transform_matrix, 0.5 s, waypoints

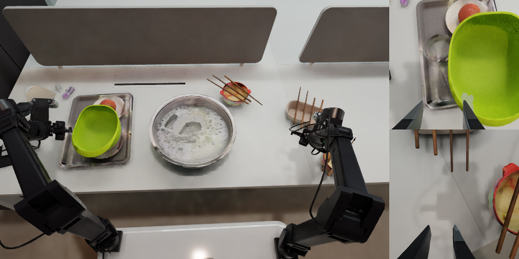R 356 -412 140, 41 -17 -90, -37 -93 0, 26. L 316 499 227, 57 0 -82, 1 -100 0, 43. Camera -97 24 915, 54 1 -84, 4 -100 2
right matrix: 0.831 -0.375 0.412 0.356 -0.335 -0.927 -0.167 -0.412 0.445 0.001 -0.896 0.140; gripper: 0.026
left matrix: 0.823 0.006 0.568 0.316 0.004 -1.000 0.004 0.499 0.568 -0.001 -0.823 0.227; gripper: 0.043

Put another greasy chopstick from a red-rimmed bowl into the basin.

right matrix: 0.668 -0.666 0.334 0.338 -0.599 -0.746 -0.290 -0.568 0.442 -0.006 -0.897 0.114
left matrix: 0.823 0.006 0.567 0.316 0.004 -1.000 0.004 0.499 0.567 -0.001 -0.823 0.227; gripper: 0.044
